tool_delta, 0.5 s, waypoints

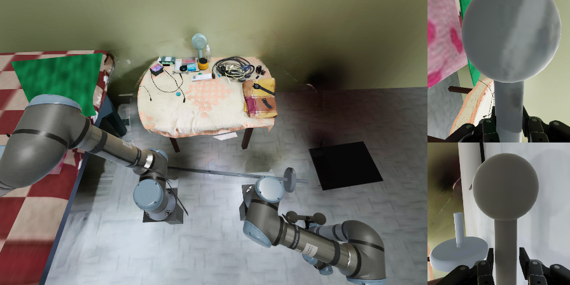R 644 1420 164, 4 40 92, -4 92 -39, 39. L -795 793 543, 25 23 94, -1 -97 24, 33. Camera 1469, -1 88 48, 100 1 0

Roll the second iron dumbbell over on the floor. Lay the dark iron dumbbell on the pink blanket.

R500500500500501500500 L546505494500496502467
